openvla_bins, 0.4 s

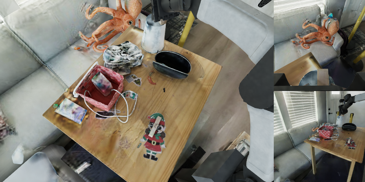R 86 -295 590, -33 -42 84, 92 -35 19, 44. Camera 545, 1 -45 -89

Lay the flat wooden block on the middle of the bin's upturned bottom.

127 128 128 128 128 128 153
